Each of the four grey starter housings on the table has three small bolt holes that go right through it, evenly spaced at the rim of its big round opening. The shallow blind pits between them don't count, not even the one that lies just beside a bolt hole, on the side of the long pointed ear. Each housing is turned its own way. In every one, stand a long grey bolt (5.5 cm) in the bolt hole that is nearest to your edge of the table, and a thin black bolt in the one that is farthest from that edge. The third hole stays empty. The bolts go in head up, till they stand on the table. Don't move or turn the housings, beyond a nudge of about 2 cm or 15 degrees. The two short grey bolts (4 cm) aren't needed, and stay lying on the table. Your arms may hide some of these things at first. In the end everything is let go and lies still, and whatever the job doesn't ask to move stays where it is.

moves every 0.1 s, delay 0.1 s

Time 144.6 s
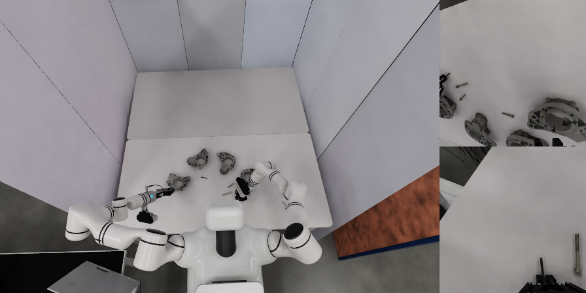C561 R518845355462590481456500590006e570745328 L433811358546574549411540523019e381705291

R501501500500500499494
R501501500500500499494
hold
hold
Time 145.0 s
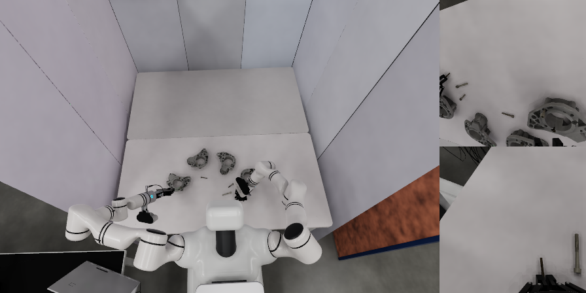C561 R518845355462591481456500590006e571746327 L433811358546574549411540523019e381705291

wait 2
R501497500500502500494
R501495500500503500494
R501494501500514500494
R501494502500524500494
R503496501500527500494
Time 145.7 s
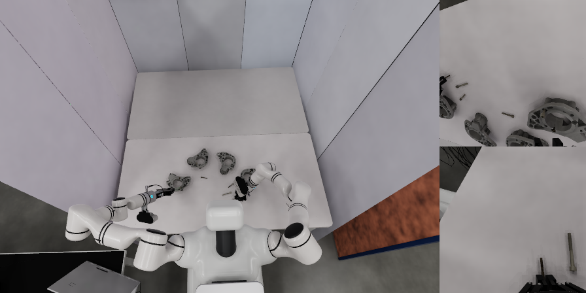C561 R517843355459591489474500597006e577747324 L433811358546574549411540523019e381705291

R504499501500528500494
R502500501501527500494
R502501500501527500494
R502503501501526500494
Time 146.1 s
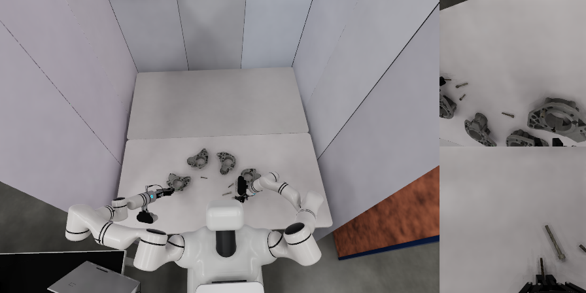C561 R518843356458591506516501599006e587751315 L433811358546574549411540523019e381705291

R502505500501525500494
R500506499500515500494e496515480
R498505497500505501494e495510488
R498501498499502501514
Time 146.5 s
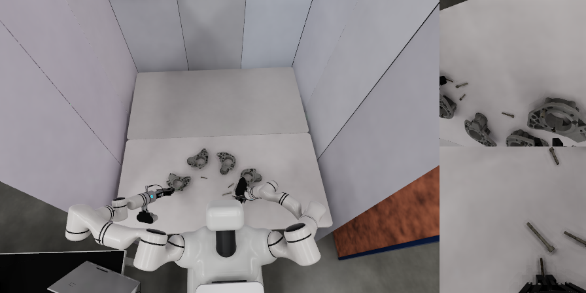C561 R518845357461591517538500592006e588755308 L433811358546574549411540523019e381705291

R500498499499501500513
R500495500500500500511
R501495499
R502492499504501508500
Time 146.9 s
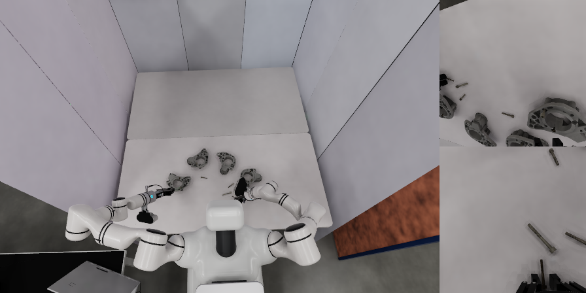C561 R518844356461590517538500592017e589755306 L433811358546574549411540523019e381705291

R502489500507501516500
R505496499508502521500
R506503500508503522500
R507508499503505514500
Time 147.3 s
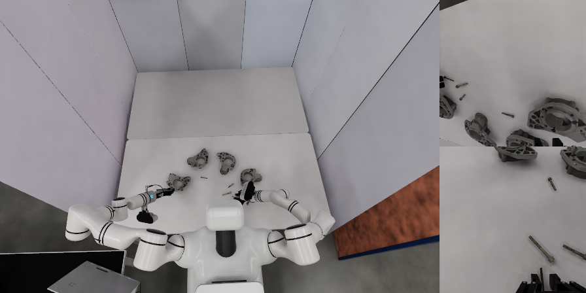C561 R517841356441577524535497594018e594755297 L433811358546574549411540523019e381705291

R502507499499505507500
R497504499499502503500
R498503500
R499502499499500501494
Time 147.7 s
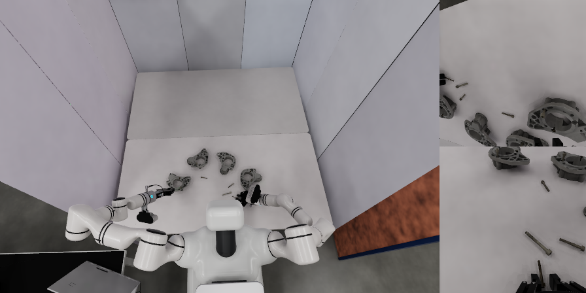C561 R519844357435571528539499592018e593758292 L433811358546574549411540523019e381705291

R499501499499500501494
R499502499499500500495
R500502500
R501502500500500500487
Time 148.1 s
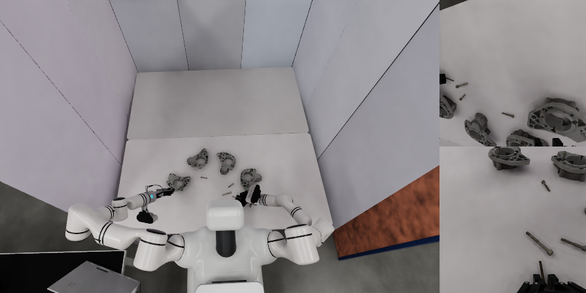C561 R518844356435571527539500592012e593758292 L433811358546574549411540523019e381705291

R501502500500500500488
R501501500499501500494
R501501499499500500494
R501501499500500500494
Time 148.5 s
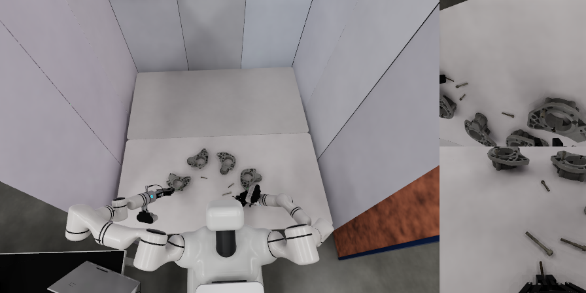C561 R518844357435570528539500592006e592758292 L433811358546574549411540523019e381705291

hold
hold
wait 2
R501499499500500500514
R501497499500500500511
